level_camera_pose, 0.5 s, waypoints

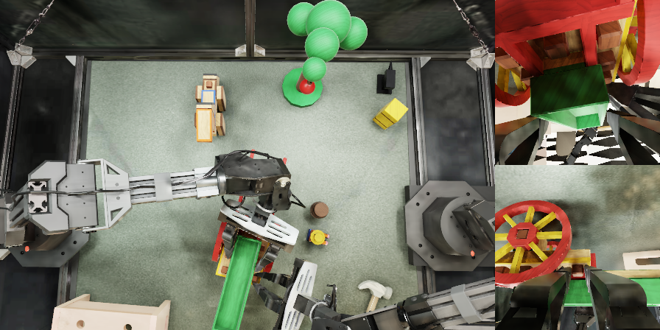R 20 758 -132, -67 71 24, -33 1 -94, 13. L -11 725 -87, -24 67 -70, 91 -9 -40, 54. Camera 861, 0 99 15, 100 0 0
R505690217433571524467501406013 L497681228476567430591491460054

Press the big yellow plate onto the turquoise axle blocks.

R505690217434571524467501406000 L498683230477567430595499468043
